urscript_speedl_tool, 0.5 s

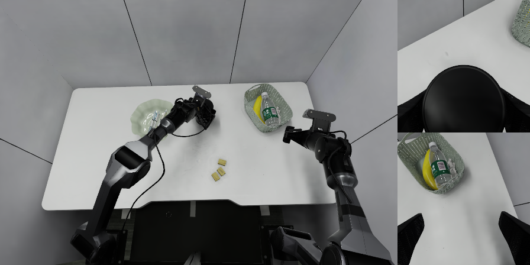R 342 676 310, 13 82 56, 98 0 -22, 99. L 12 820 508, 36 77 53, 83 0 -55, 80. Camera 899, -2 90 43, 100 2 0

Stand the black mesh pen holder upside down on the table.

speedl(in_tool([0.001, -0.001, 0.001, 0.00, 0.00, 0.00]), a=5) # right
rq_move(0) # right
speedl(in_tool([0.002, 0.000, 0.000, 0.00, 0.00, 0.00]), a=5) # left
rq_move(68) # left
